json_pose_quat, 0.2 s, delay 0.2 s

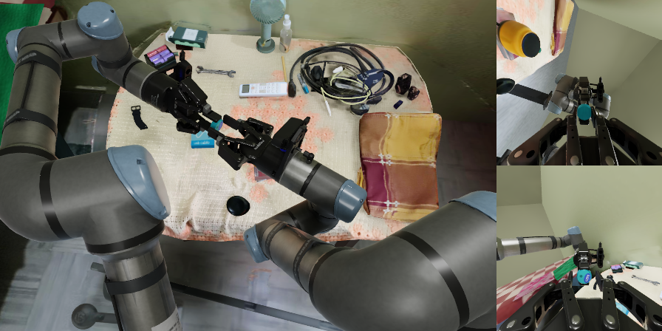R 577 109 271, 48 88 1, 83 -45 -33, 52. L 585 123 269, -49 -87 0, 29 -16 94, 31. Camera 149 11 948, 45 4 -89, 9 -100 0
{"right": {"position": [0.577, 0.109, 0.271], "rotation": [0.457, -0.658, -0.252, -0.542], "gripper": 0.052}, "left": {"position": [0.585, 0.123, 0.269], "rotation": [0.645, 0.704, -0.063, -0.292], "gripper": 0.031}}

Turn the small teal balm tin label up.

{"right": {"rotation": [0.457, -0.659, -0.252, -0.542], "gripper": 0.012}, "left": {"gripper": 0.000}}
